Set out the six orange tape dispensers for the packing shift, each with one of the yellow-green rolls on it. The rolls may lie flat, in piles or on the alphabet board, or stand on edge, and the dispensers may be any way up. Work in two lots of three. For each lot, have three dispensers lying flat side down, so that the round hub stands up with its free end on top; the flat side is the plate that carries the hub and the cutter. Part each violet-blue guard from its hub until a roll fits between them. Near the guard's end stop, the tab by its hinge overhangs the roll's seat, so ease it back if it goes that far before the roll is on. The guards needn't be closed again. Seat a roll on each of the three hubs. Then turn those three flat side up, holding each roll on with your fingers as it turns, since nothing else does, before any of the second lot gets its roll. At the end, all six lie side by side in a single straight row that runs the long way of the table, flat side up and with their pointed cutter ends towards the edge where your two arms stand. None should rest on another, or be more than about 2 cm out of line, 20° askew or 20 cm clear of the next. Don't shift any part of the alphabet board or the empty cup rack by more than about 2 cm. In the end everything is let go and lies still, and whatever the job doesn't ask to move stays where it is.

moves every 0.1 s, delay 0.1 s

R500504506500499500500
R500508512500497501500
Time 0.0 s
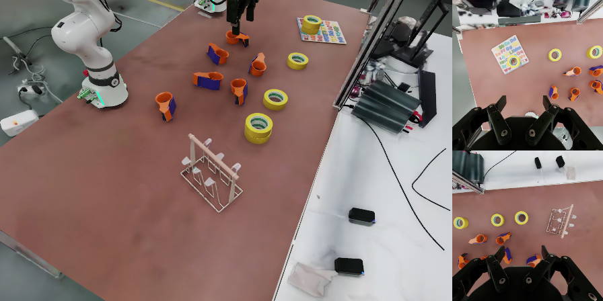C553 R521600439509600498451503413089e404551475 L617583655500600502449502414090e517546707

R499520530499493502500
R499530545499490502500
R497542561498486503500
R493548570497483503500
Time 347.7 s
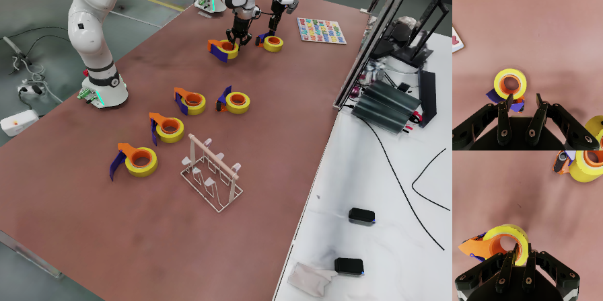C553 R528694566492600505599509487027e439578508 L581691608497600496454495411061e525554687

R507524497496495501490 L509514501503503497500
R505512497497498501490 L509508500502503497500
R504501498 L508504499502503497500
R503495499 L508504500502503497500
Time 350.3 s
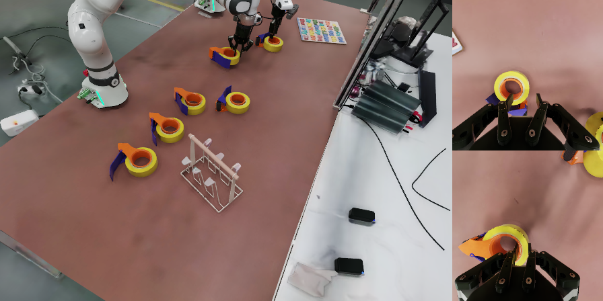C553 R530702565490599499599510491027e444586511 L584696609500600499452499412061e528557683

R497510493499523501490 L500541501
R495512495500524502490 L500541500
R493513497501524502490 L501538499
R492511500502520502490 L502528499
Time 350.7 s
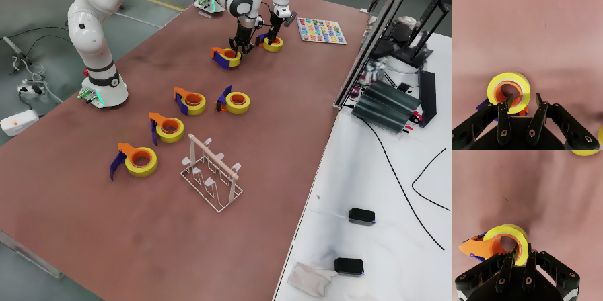C553 R531704561490599498596509472027e444586511 L584707610500600500451499413061e532561679

R493509502502516502490 L502520499
R494509504503511501490 L502510499
R494509505503508501490 L501503499
R494510506504506501490 L501499499500500500460
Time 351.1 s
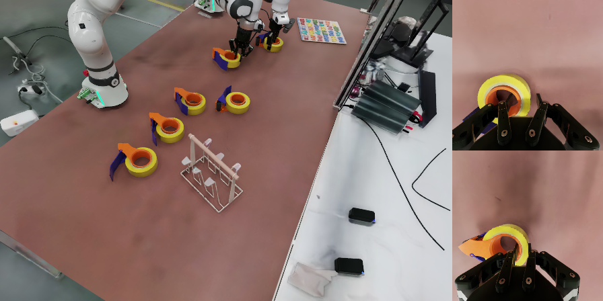C553 R531705560489599497591509460027e444587511 L584714609499600500451499413061e535565676

R494511506504505501490 L500497500500500500460
R495510507504504501490 L500498500500500501460
R495508507504504500490 L499498501500500501460
R496506507504504500523 L499498501500500501472
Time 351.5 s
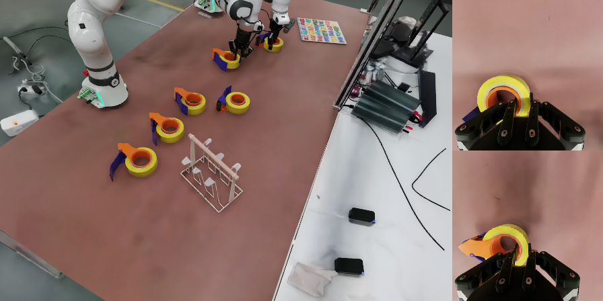C553 R531707560489599497591509460027e444587512 L584714609499600500451499413028e535565676

R496505507504504500523 L498499502501500501473
R496505506504504500523 L498499502501500501473
R496505506504504500513 L499499502
R495505505504504501500 L499499502
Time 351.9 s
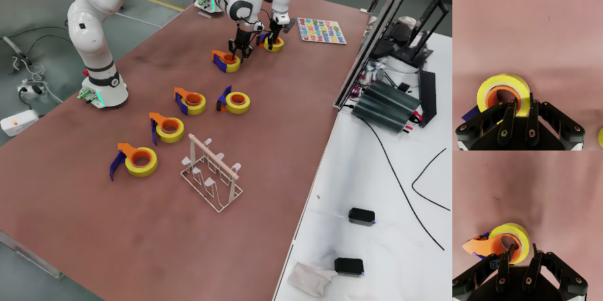C553 R531707560489599497591509460049e445587512 L584714609500600499451499413028e535565676

R495505505504504501500 L499499502
R495505505504504501500 L498499502
R495505505504504501500 L498499502
R495505505504504501500 L498499502
R495505505504504501500 L499499502
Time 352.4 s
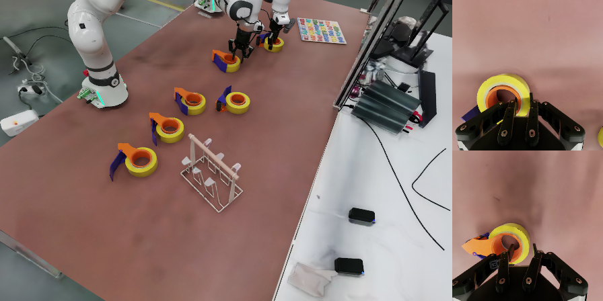C553 R531707560489599498591509459049e445587512 L584714609500600499451499413028e535565676

R496505503503503500500 L499499502
R496505501 L498499502
R497503500 L498491502
R497501500 L498484502
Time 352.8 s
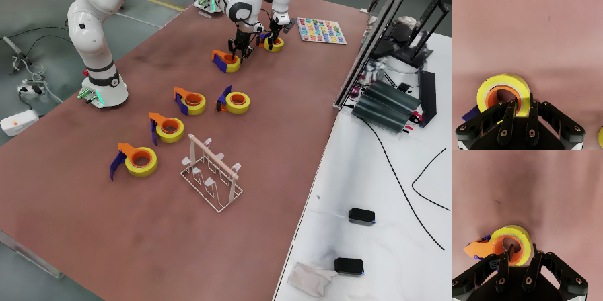C553 R530708561489599501590511457049e445587512 L584714609499600500451499413028e535565676

R497493500 L498463501
R497487500 L498443500499499501490
R497468500 L493431494494493503490
R497451499501502500500 L487427488488487506490
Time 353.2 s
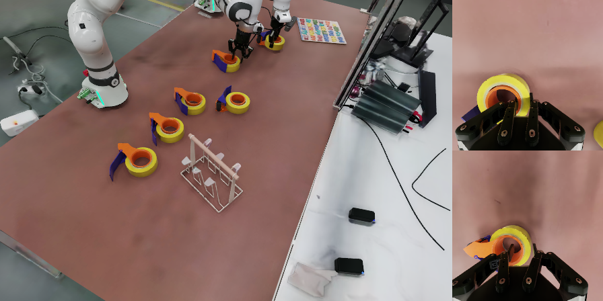C553 R531707562489599501590510457049e444586511 L585709608499600500452500412028e533563678

R495444496505507499500 L477435479480476513490
R495444493509512498500 L470447475475468518490
R493457487516520496500 L467455472473464524490
R491469482522526494500 L469459469472463527490
